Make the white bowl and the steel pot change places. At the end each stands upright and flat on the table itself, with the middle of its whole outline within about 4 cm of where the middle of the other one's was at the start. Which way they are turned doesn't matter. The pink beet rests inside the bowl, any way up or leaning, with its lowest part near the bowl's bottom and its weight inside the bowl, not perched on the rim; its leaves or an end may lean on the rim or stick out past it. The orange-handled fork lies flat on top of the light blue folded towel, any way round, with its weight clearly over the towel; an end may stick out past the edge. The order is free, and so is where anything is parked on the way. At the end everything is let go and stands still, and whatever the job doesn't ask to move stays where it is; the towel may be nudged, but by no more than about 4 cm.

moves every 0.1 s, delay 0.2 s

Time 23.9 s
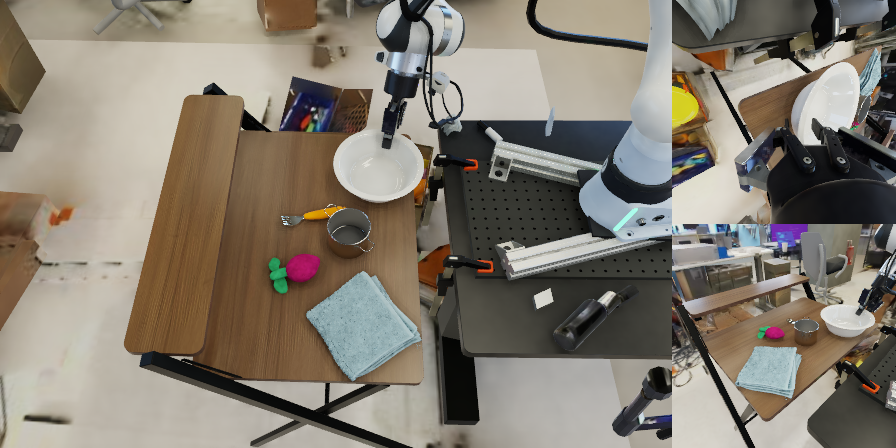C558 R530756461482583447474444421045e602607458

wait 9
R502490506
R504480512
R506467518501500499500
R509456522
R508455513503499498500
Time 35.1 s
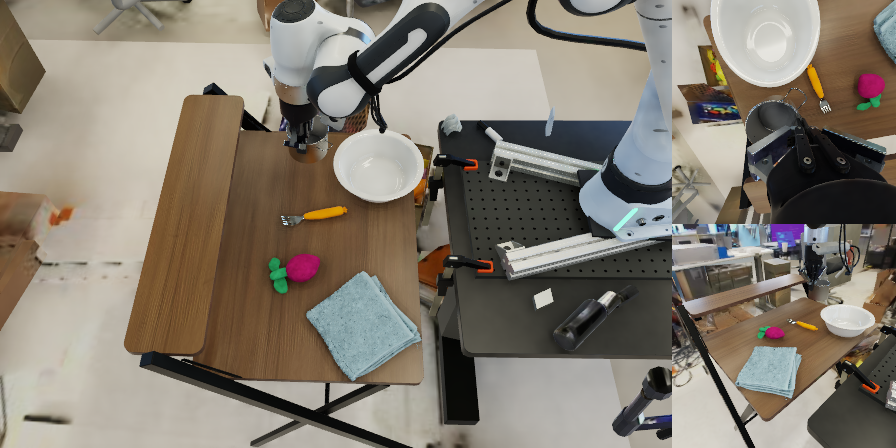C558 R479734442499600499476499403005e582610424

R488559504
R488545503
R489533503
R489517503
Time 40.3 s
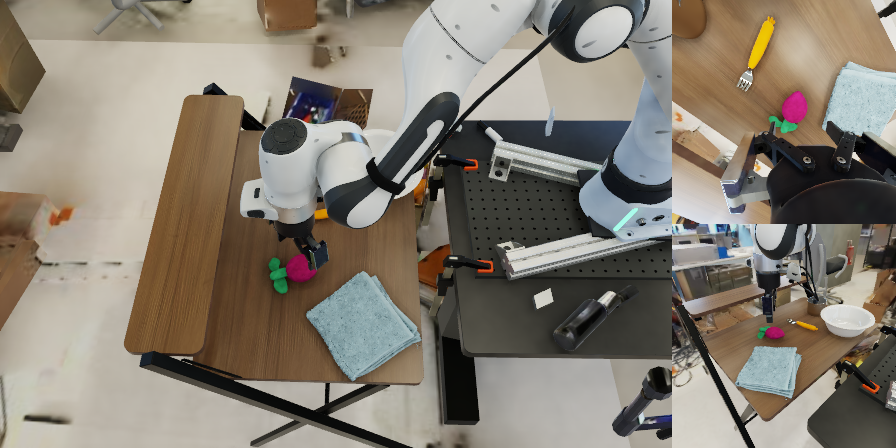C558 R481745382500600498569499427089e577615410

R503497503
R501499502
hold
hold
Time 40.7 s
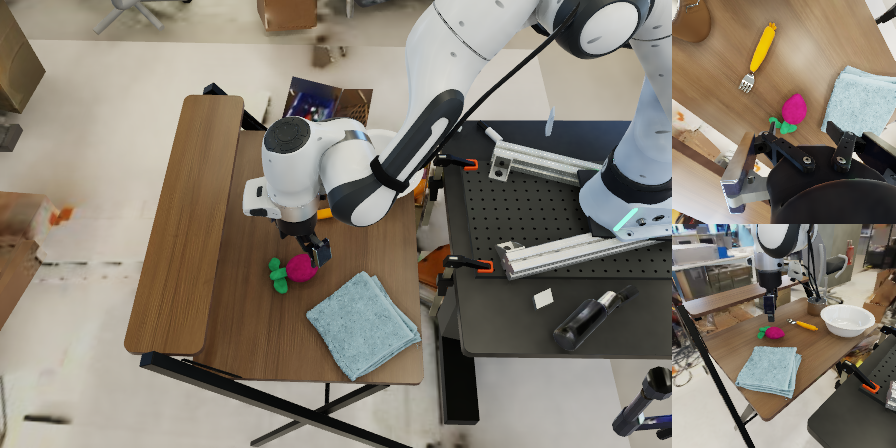C558 R482744383500600500569500427089e578614410

hold
hold
hold
hold
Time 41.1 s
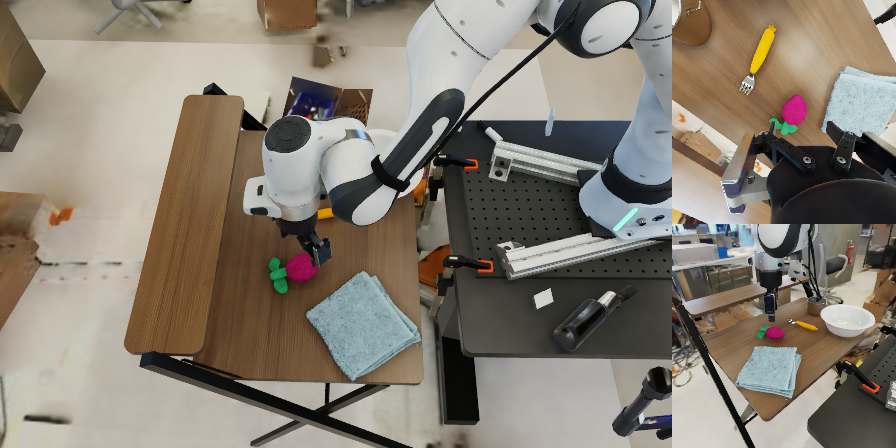C558 R482744383500600500568500427089e577615410

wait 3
R499515499
R499529500
R498545500
R496556500
R492552498
R489543498499500503500
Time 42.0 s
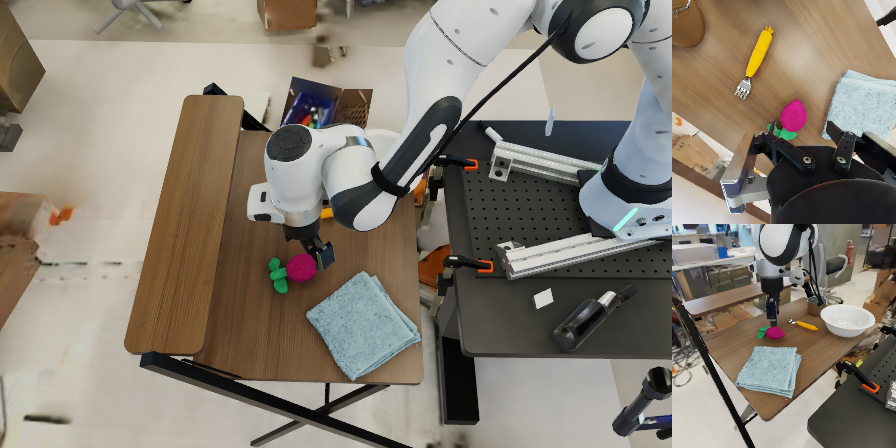C558 R485754384503600501568499427089e575619409

R487526497499500503500
R486513497499500503500
R487505497499500503500
R488502497499500503500
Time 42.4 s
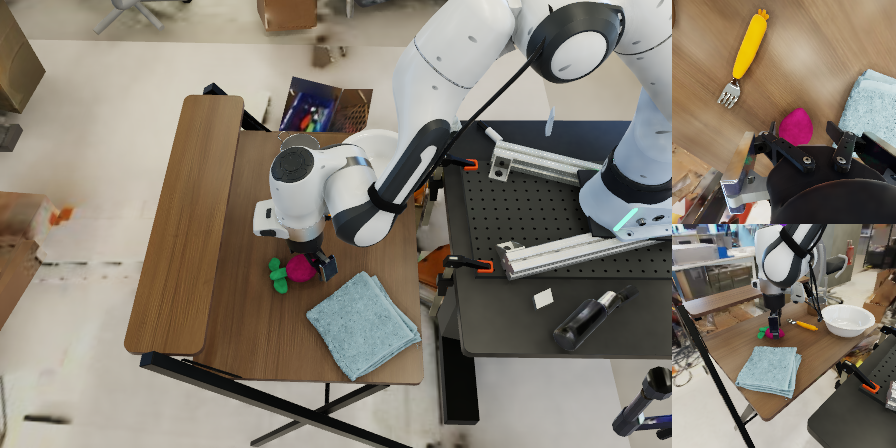C558 R485763384503600501568498427089e572624409

R490503497499500503460
R491504498499500503460
R493504498499500502460
R495504499499500502460
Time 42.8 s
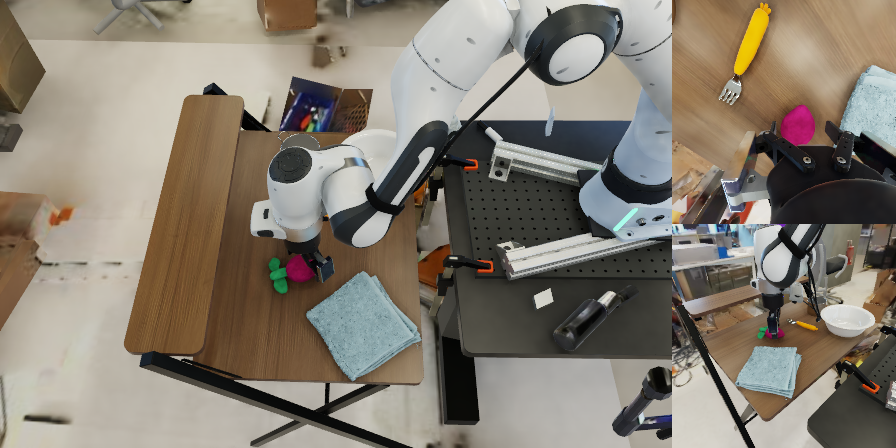C558 R483762383502600501568499427077e572625409

R497503499499500501460
R498501500500500501460
R500501500500500500460
R500500500500500500460
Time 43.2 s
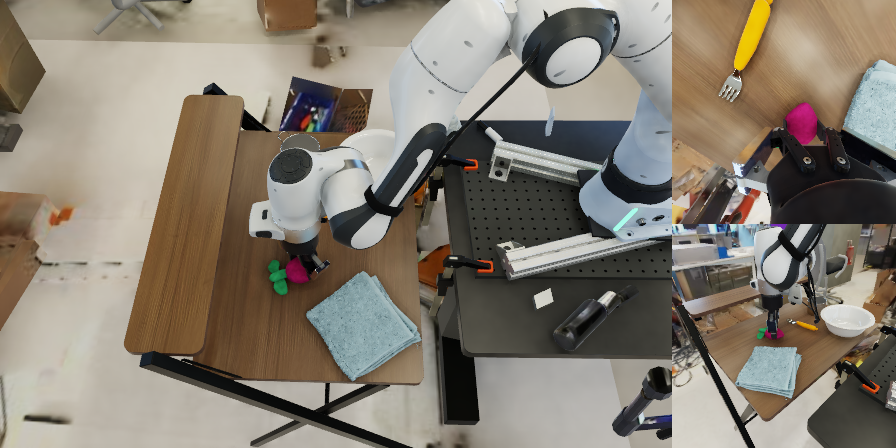C558 R482763383500600500568500427051e571625409

R501500500500500500460
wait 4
R501489500
R501478500
R501464500
R502451500
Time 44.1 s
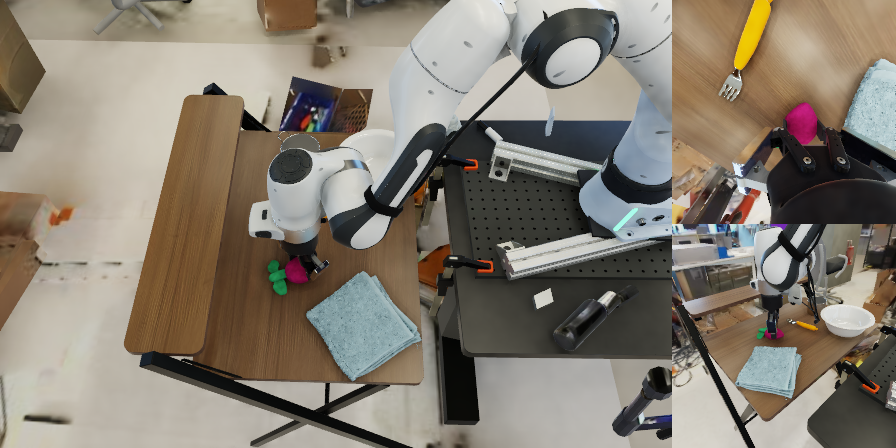C558 R481762383499600500568500427051e572624409

R506450500
R511454500500500497490
R516468499499500496490
R517480499499500496490
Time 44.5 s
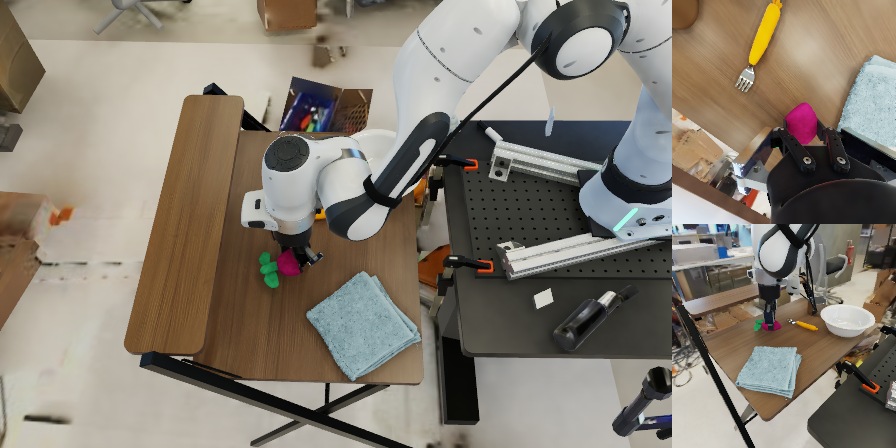C558 R477751383497600501568503427051e574620409

R518489499499500496490
R517492499498500496490
R515492499498500496490
R514491499498500496490
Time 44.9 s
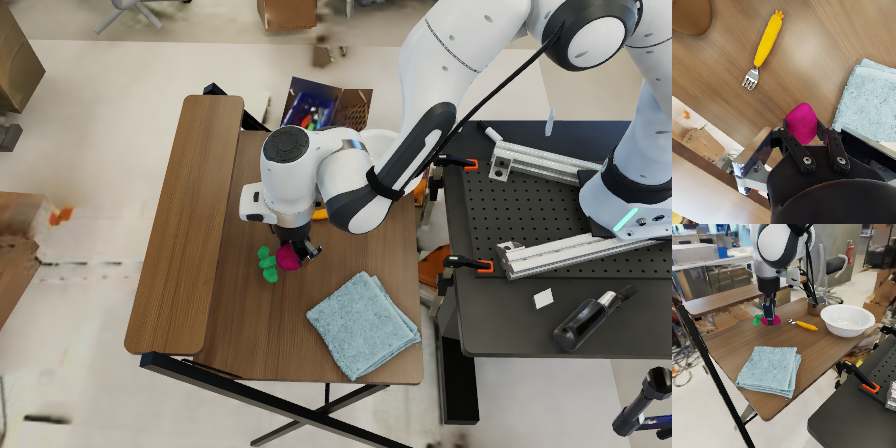C558 R479749383497600501568503427051e576618409

R512490499499500497490
R508491500
R505494500
R503498500
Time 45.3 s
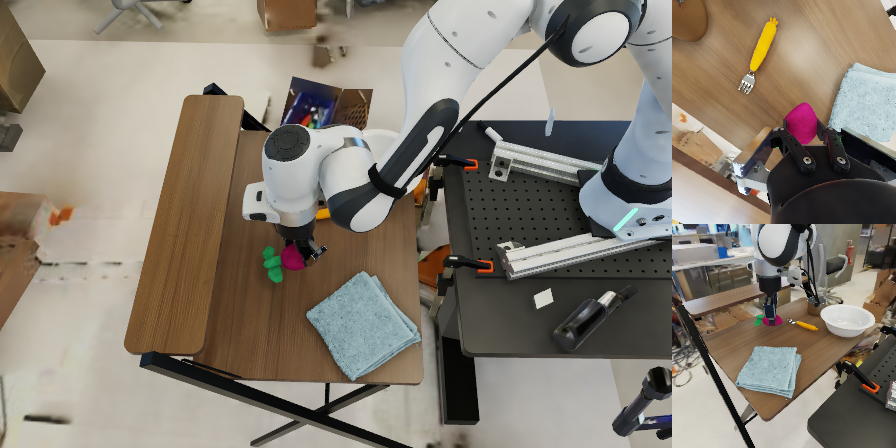C558 R481747383500600501568501427051e576616409

hold
R499503500
R498503500
R497502499
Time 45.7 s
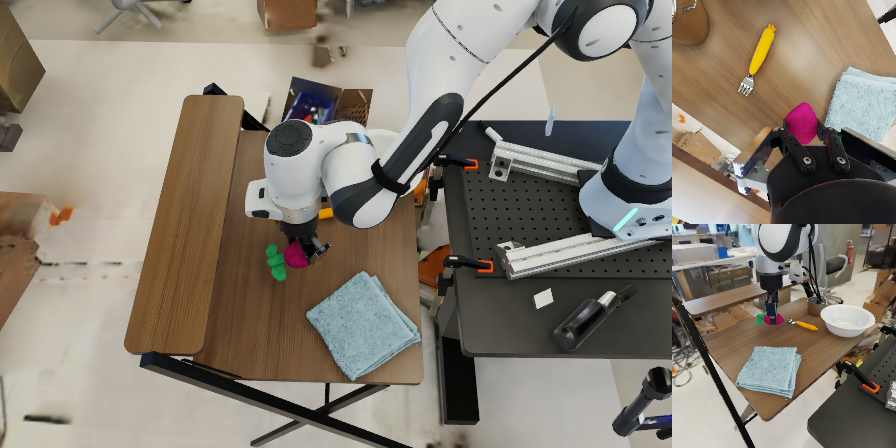C558 R483746383500600500568500427051e577615410

R497502499
R497502499
R497502499
R497502499
R497502499
R504501508
R510499518
R525496537
R538492552
R549486563
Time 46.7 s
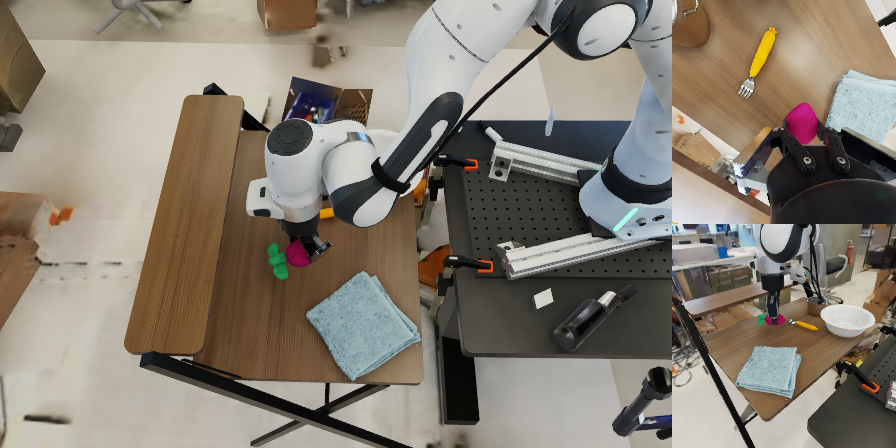C558 R485748389501600500569499427051e579612413

R556481568
R560478567
R562478566
R562478564
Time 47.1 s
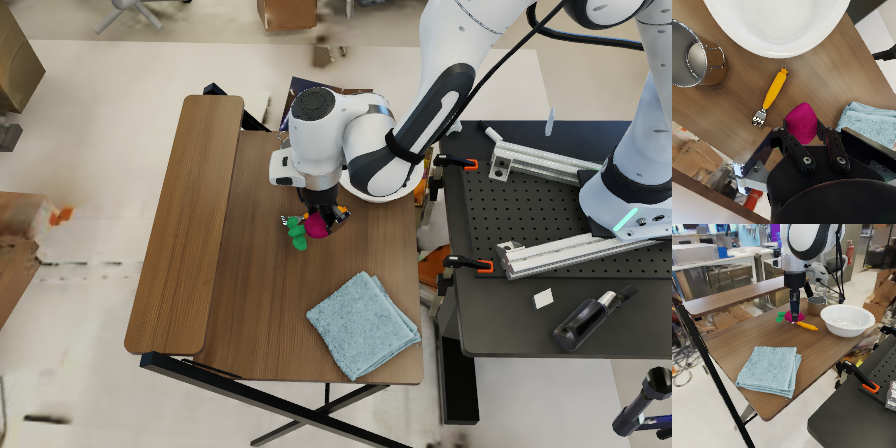C558 R496746407502600500568499427051e585606419

R562479563
R560480562
R558482562
R551492555
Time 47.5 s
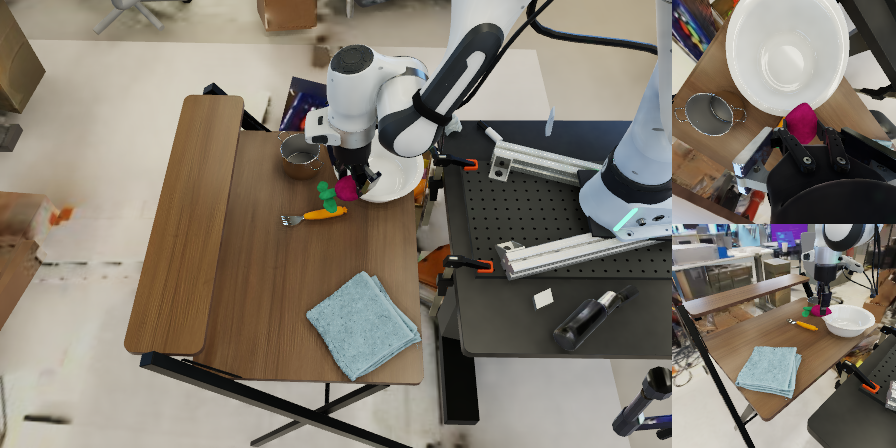C558 R514742429502600499568498427051e596597426

R545502548
R531523531
R520539517
R509546506
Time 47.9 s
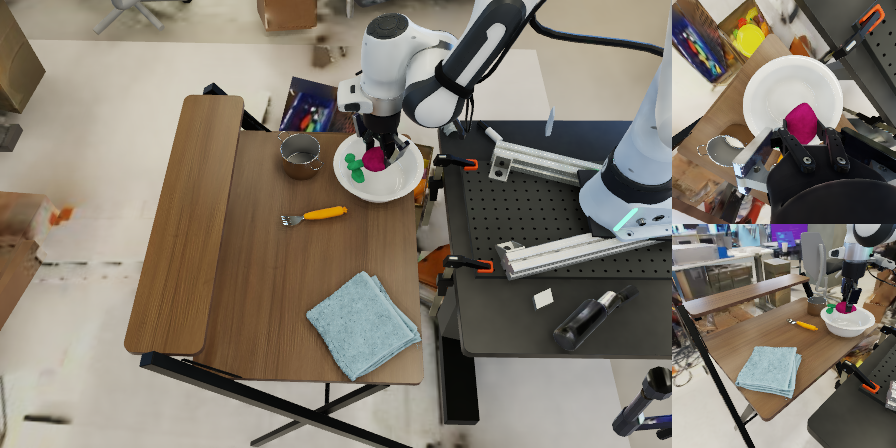C558 R526744444502600499568498427051e600594430

R502550502
R497542501
R494533502
R491519504
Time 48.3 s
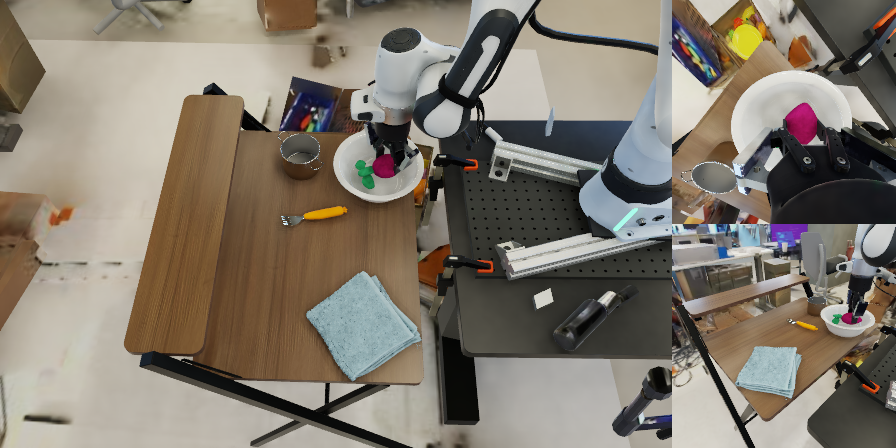C558 R530758444502600498568498427051e595599433

R491508505
R491502505
R493500505
R494500504502500501522
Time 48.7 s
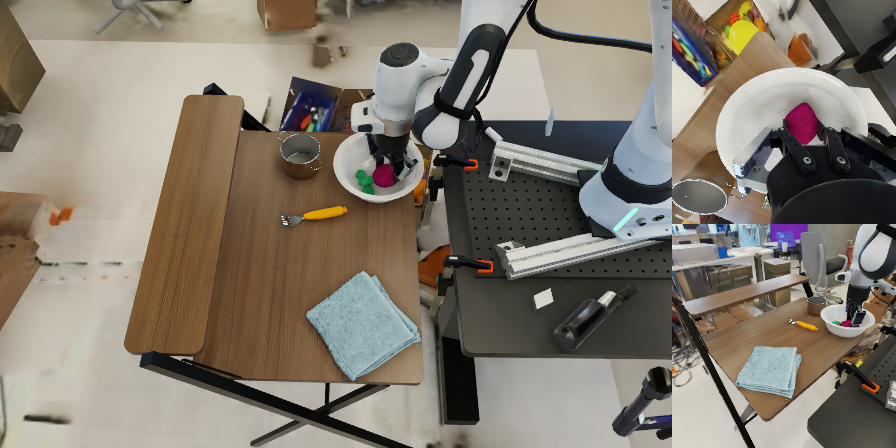C558 R529761444501600498568498427051e592602434

R495500504502500501522
R495500503502501501522
R497501501501501501515
R498501500500501501506
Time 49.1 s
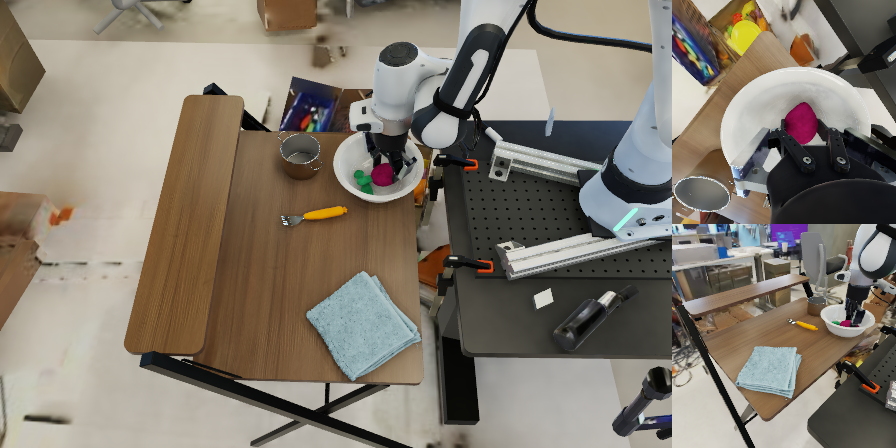C558 R528761445501600500569499427070e591602434

hold
hold
hold
hold
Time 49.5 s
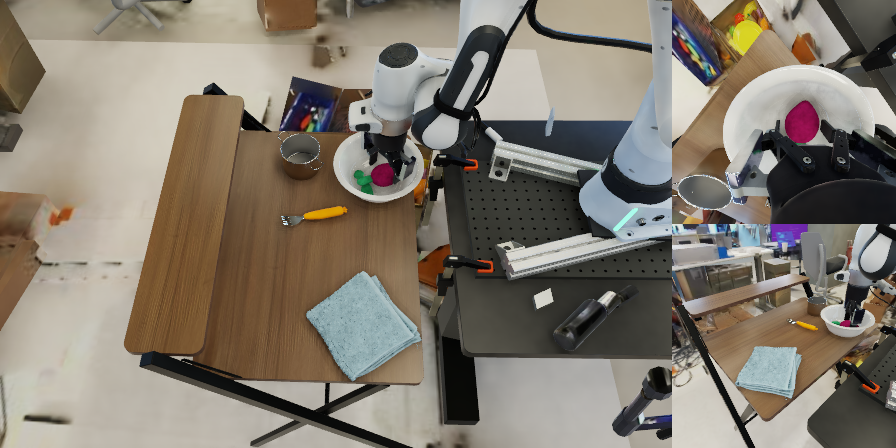C558 R528761445500600500568500427073e591602434

hold
hold
hold
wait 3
R500500498
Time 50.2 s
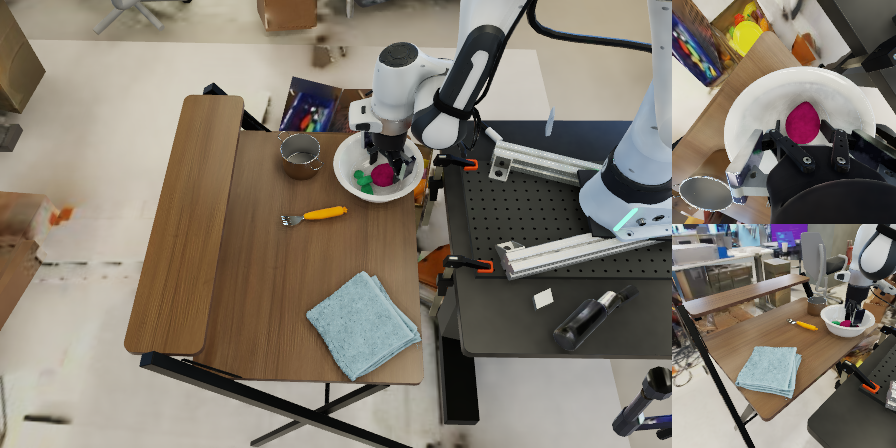C558 R528761445500600500568500427073e591602434

hold
hold
hold
hold
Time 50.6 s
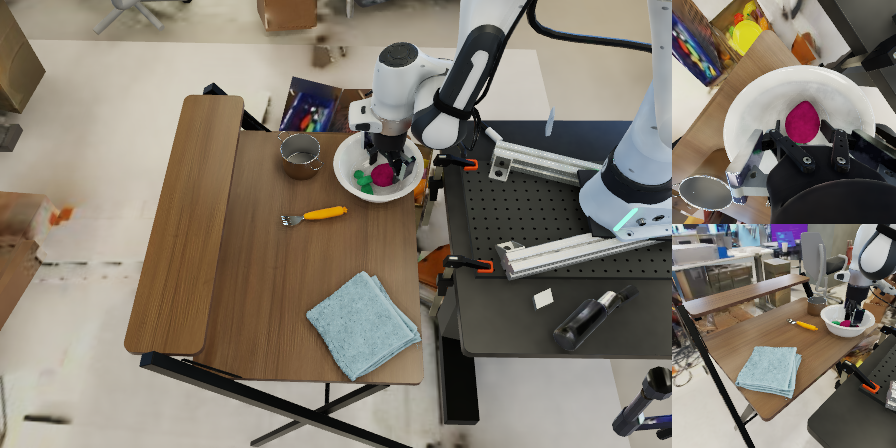C558 R528761445500600499568500427073e592602434

hold
R501488500
R501476500
R497459497500501499500
R495444494501502499500
R481443481501509498470
R467449469500517498470
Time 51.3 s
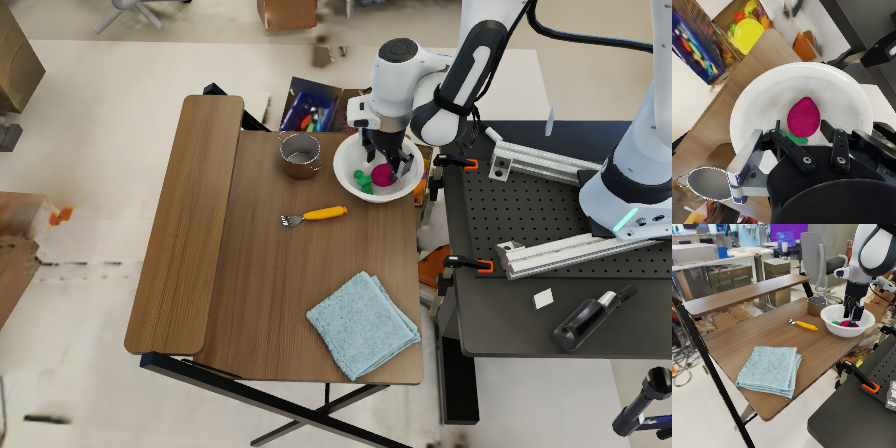C558 R525755445498600499568501427073e594600433

R453465456499525497473
R442481448499530497482
R440494448499531497492
R439505452499531497500
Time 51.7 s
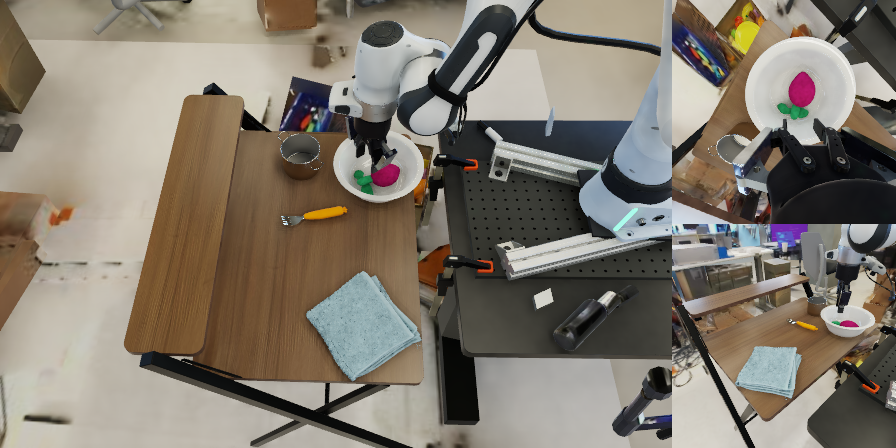C558 R512742435497600500553501415043e596597427

R448515463499526497500
R455522472500521496500
R470524484500515496500
R481524492500511496500
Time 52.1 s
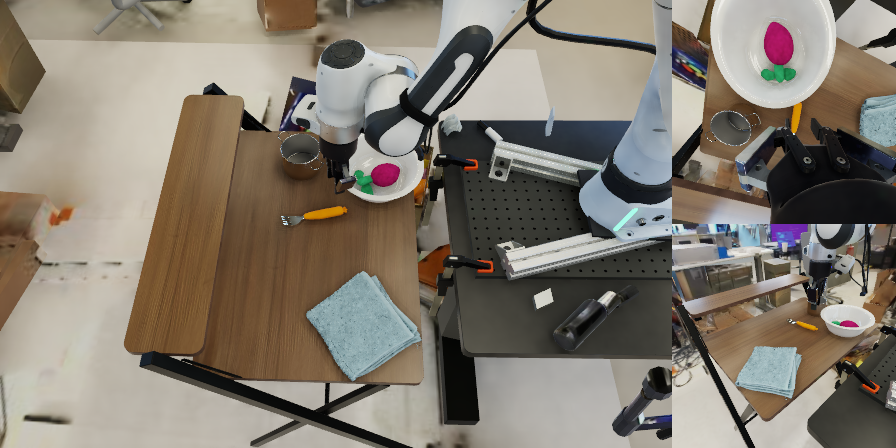C558 R496743421497600500529500404043e589602422

R491516497500507497500
R496508500500505497500
R498502499500503497500
R499498498500503498500
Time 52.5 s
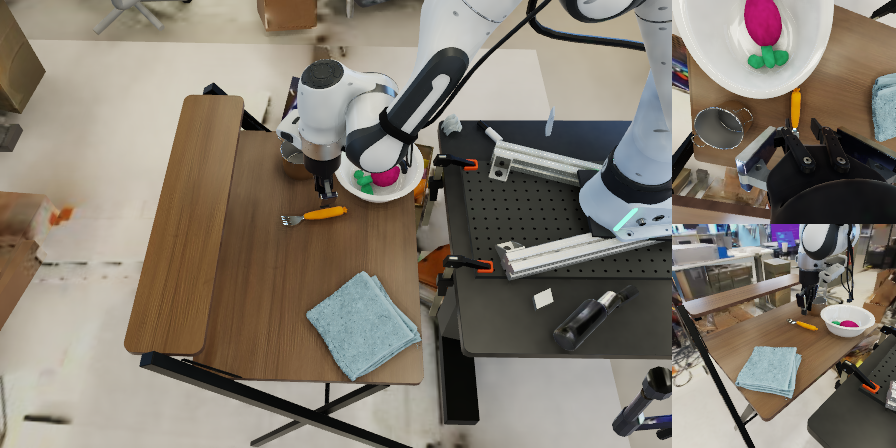C558 R491749419498600499522500402043e583608420

R501498497500502497500
R502499497500502497500
R502499498
R501499498
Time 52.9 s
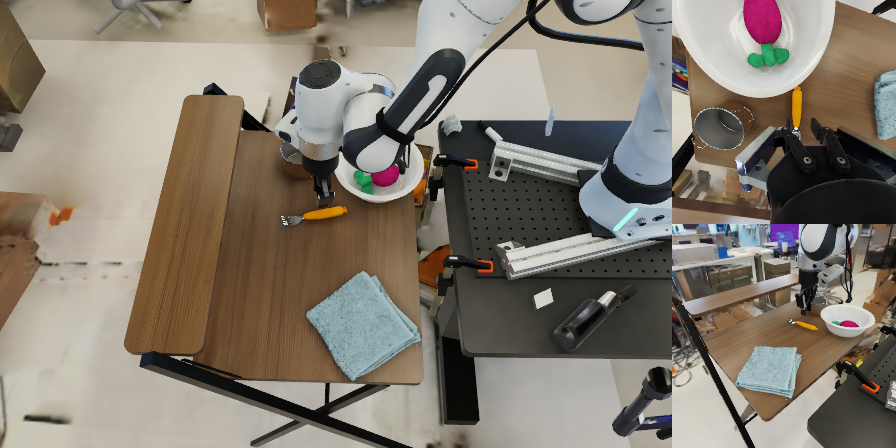C558 R491749419499600499521499402043e582609420

hold
hold
hold
hold
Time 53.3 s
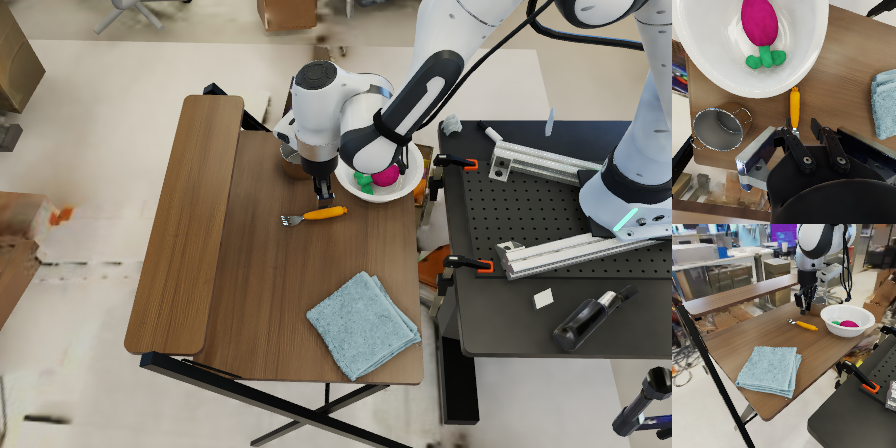C558 R491748418500600499520499402043e582609419

hold
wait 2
R500513500
R500525500500498500500
R499538500500497501500
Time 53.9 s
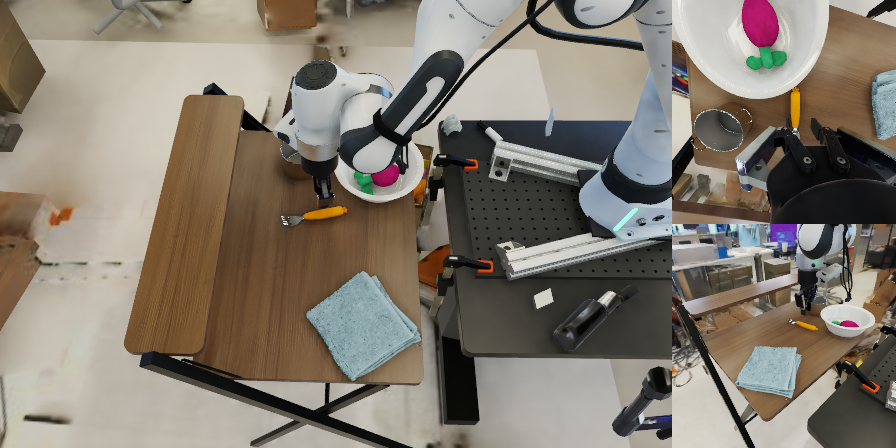C558 R492749419501600499520499402043e581610419

R497547500500496502500
R494542501501496502500
R493535502501495503500
R492520502501495503500
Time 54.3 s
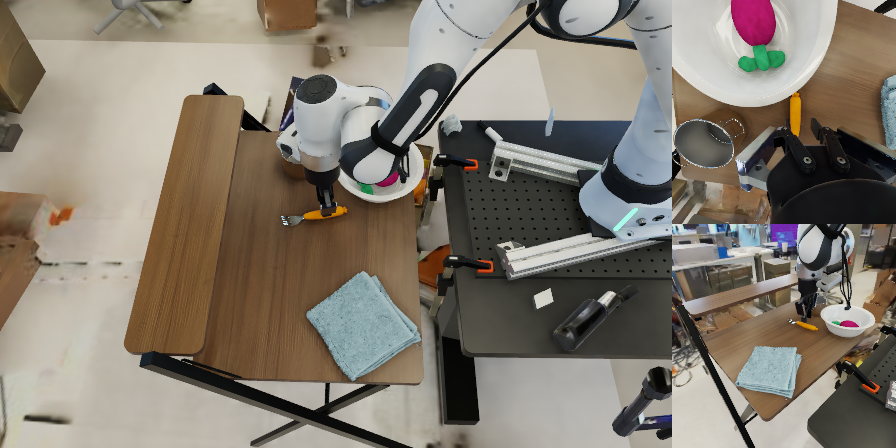C558 R493760418503600499520498402043e578614419

R491508502501495503500
R492501503501496503500
R493498503501496503500
R495499503501496503460
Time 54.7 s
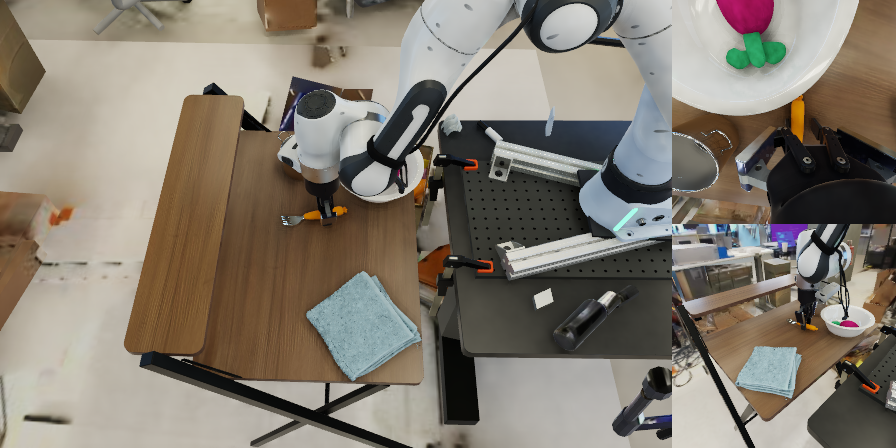C558 R492765418503600499520498402043e575619419

R497500502501496503460
R498500502501497502460
R500501502501498502470
R501501501501499501479
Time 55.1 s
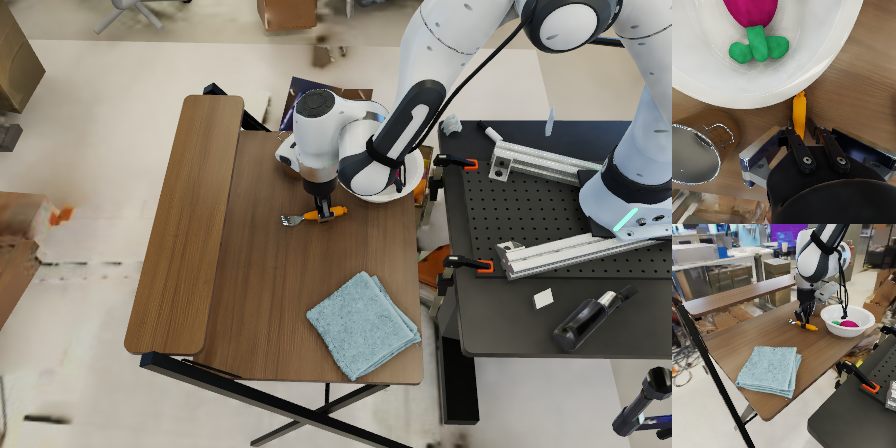C558 R491765418501600499523499403021e575619419

R502501501500499500479
R503501500500500500479
R503501500
R503501500
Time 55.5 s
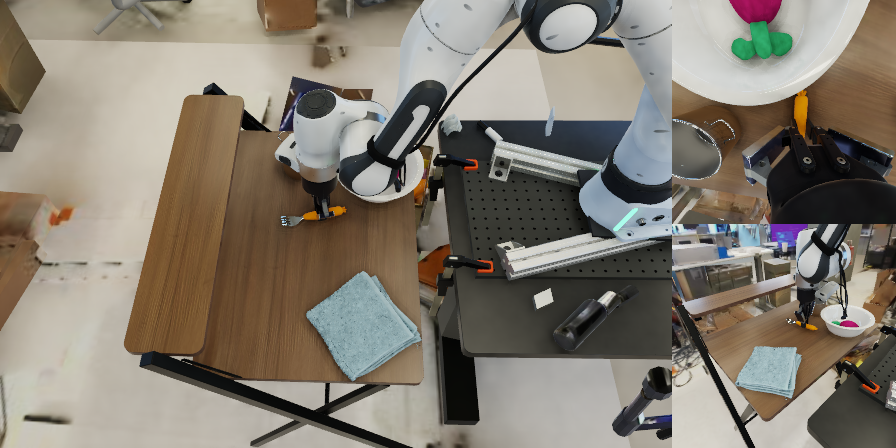C558 R491765418500600500524500403021e575619419

R503501500
R503501500
R503487500
R503473500
R502463500
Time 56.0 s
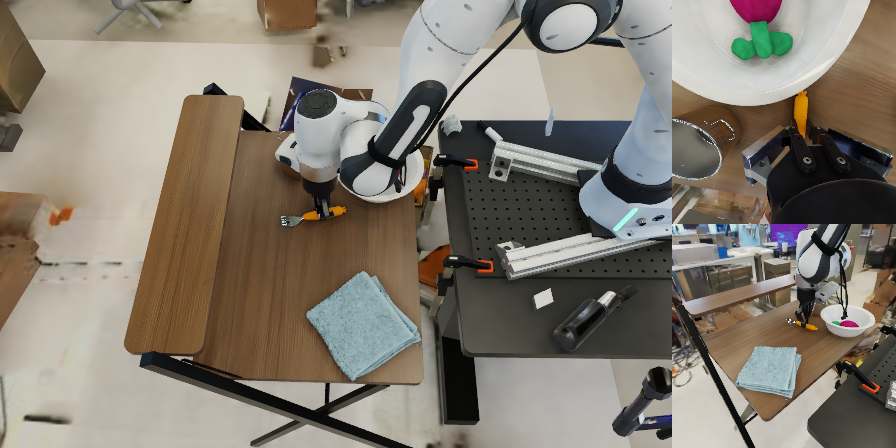C558 R491765418500600500524500403021e576618419

R501454500
R502461499
R505470499
R506481498
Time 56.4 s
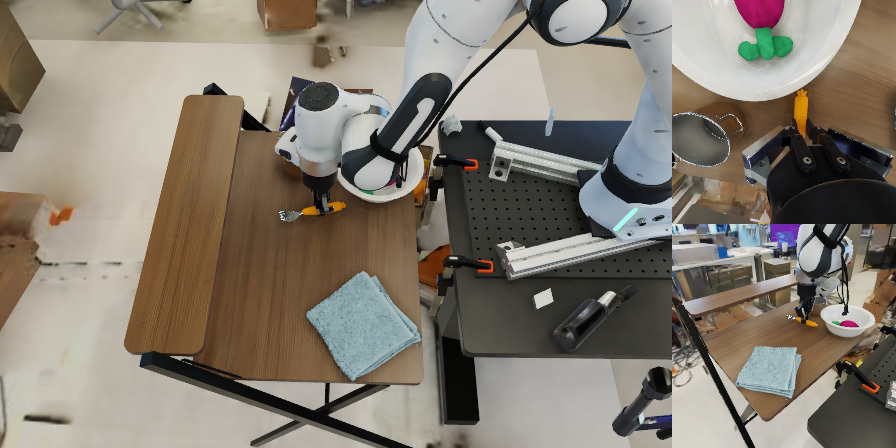C558 R490757419498600500524501403021e578614419

R505488498
R504490498
R503489498
R501489498
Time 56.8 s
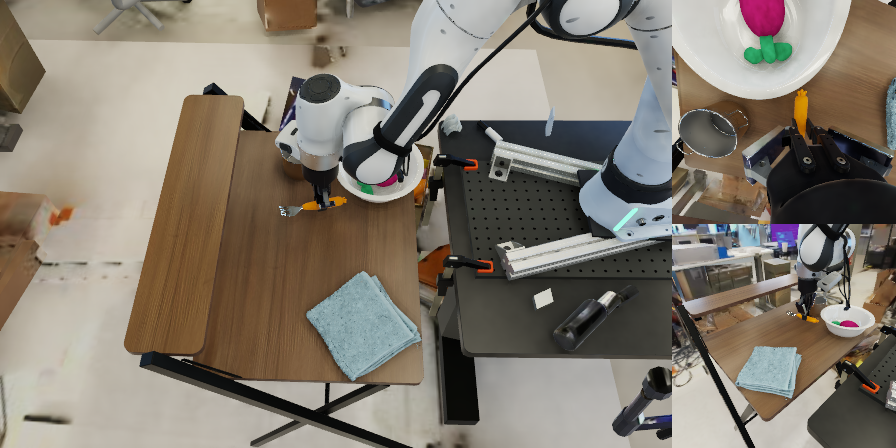C558 R491755419499600500524501403021e580612419

R500491498
R499494497
R499498497
R499502497
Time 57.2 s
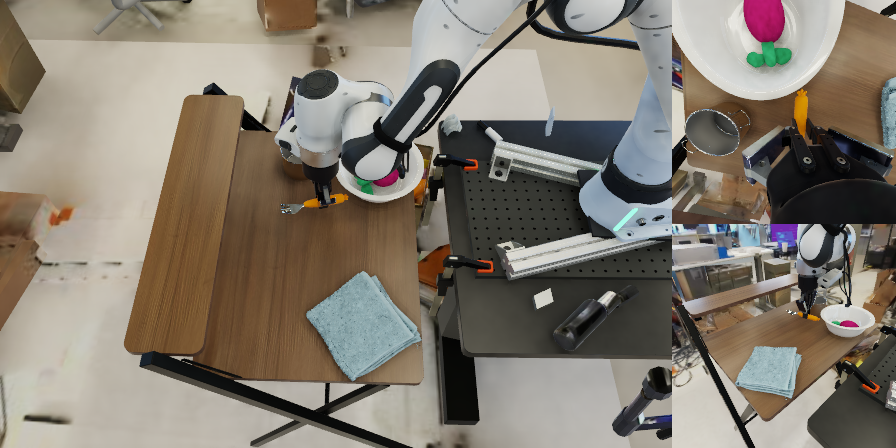C558 R492753419500600501524501403021e580611419

R499503499
R499503500
R499503501
R499503500
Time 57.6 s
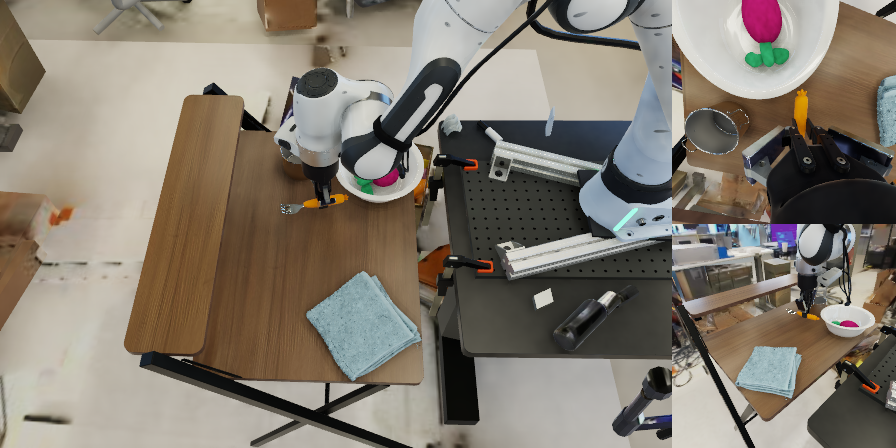C558 R492752418500600500524500403021e581611419

R499503500
R499503499
R499503499
R499502500
R498501500
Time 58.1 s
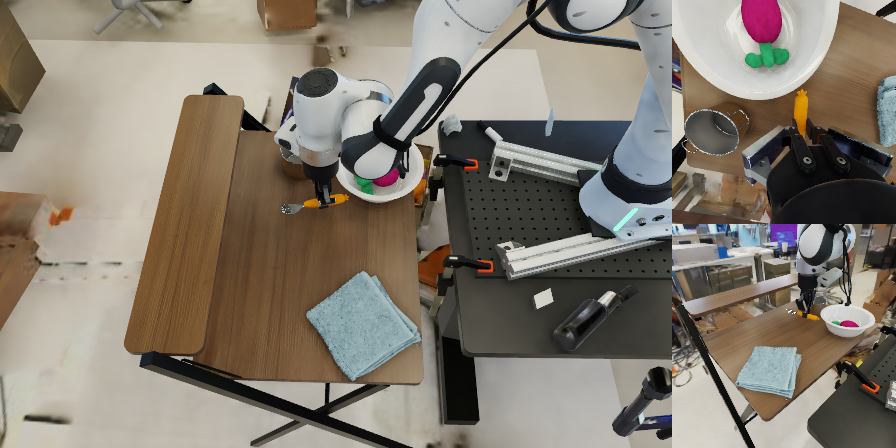C558 R492753418501600500524500403021e580611419

R498500501
R497500501
R497500501
R502499488
R506497475
R516495451
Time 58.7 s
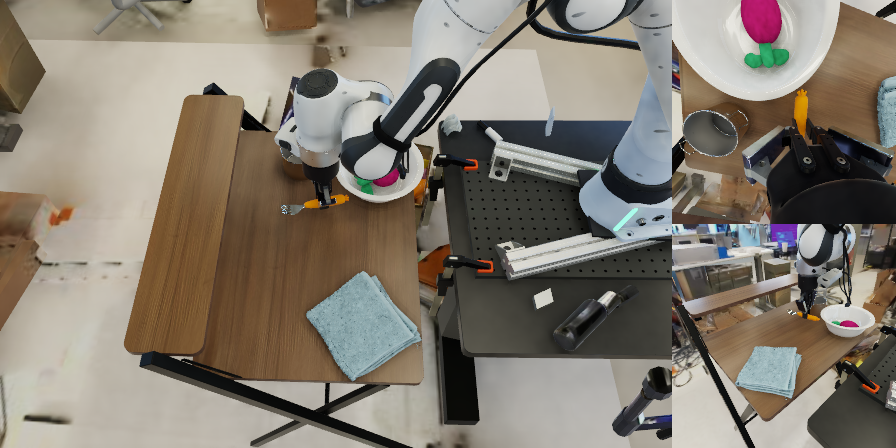C558 R492753417501600499524499403021e580611418

R525492432
R532489419
R537485415
R539482417502502501490
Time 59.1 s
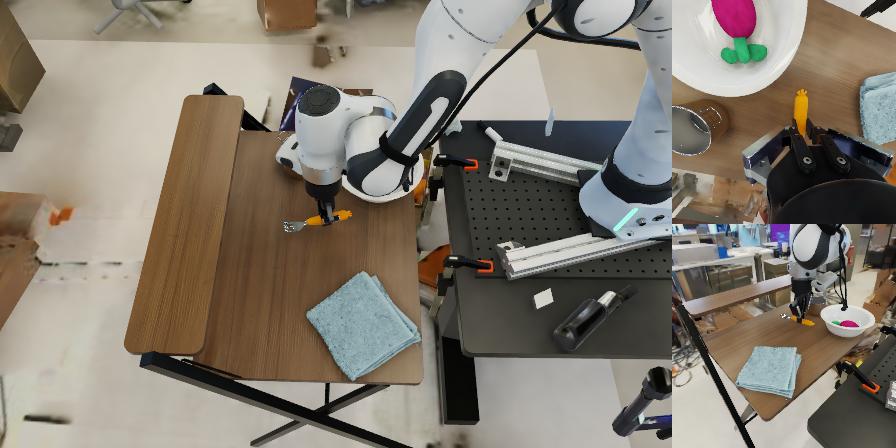C558 R496753397502600498526498403021e582609412

R539481421502503502490
R538481425502503502490
R536483428502503502490
R532489438502503502490
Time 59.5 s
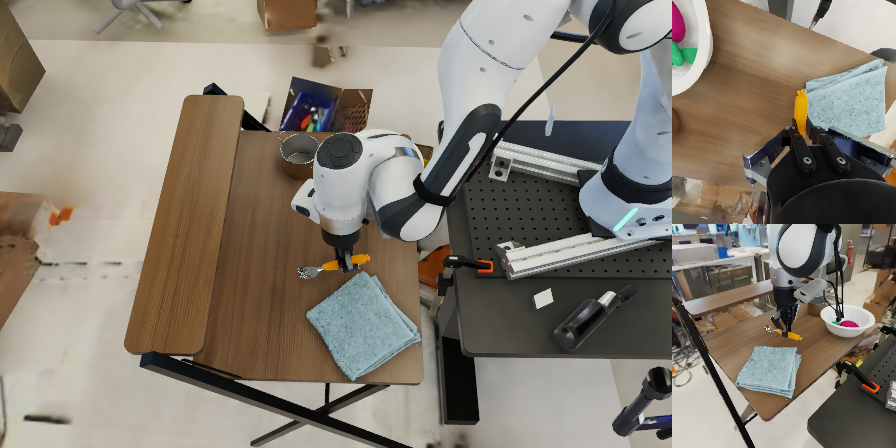C558 R506750370502600498526498403021e586606401

R528495446502503502490
R520509467502502502490
R513521483502502502490
R506526497502502502490
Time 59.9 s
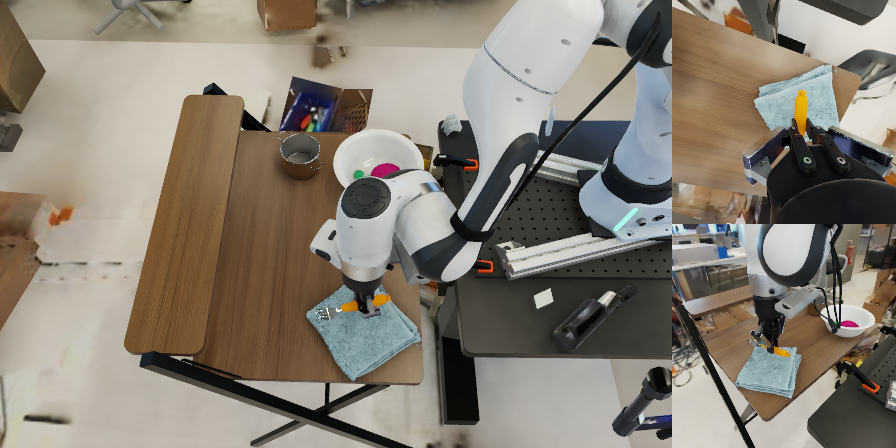C558 R513749353502600498526497403021e588605395

R502528504502502502490
R499520505502502503490
R497511504502502503490
R496504503503502503490
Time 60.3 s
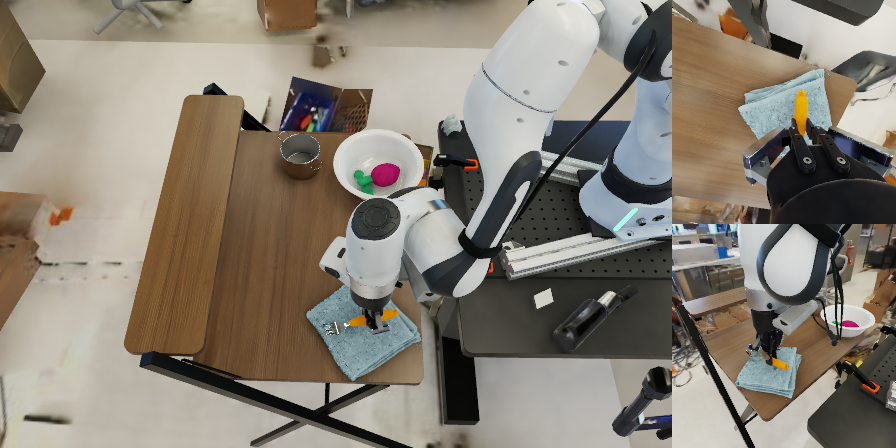C558 R516756351503600498526497403021e586607392

R496500503503502503490
R496499502502502503522
R496499502502502503522
R498500502502501502522
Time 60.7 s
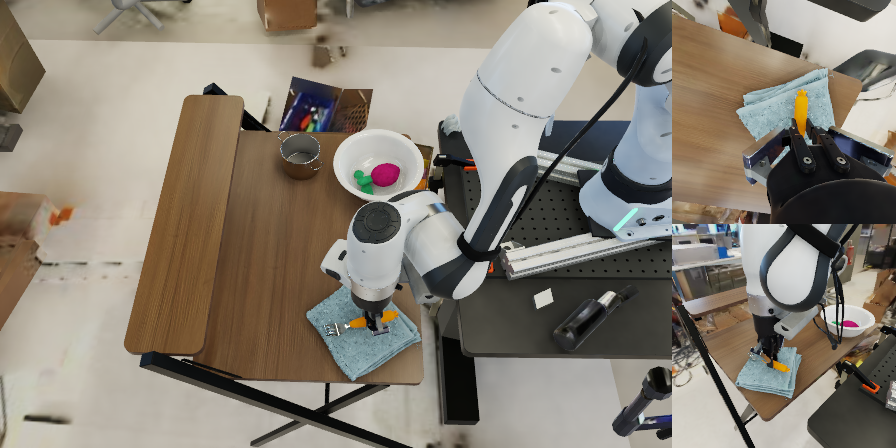C558 R516757352502600498525498403021e586609392

R499500501502501501514
R500500501501500500505
hold
hold
